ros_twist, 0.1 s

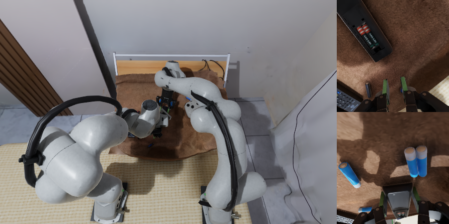R 535 25 14, -49 12 -86, -24 -97 0, 50. L 327 84 60, -1 1 -100, -64 -77 0, 26. Camera -121 -5 1112, 51 0 -86, 4 -100 2

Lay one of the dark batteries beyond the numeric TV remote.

right_twist: {linear: {x: 0.000, y: 0.000, z: 0.000}, angular: {x: 0.00, y: 0.00, z: 0.00}}
right_gripper: {position: 0.010}
left_twist: {linear: {x: -0.038, y: 0.016, z: -0.008}, angular: {x: -0.01, y: -0.02, z: -0.37}}
left_gripper: {position: 0.026}
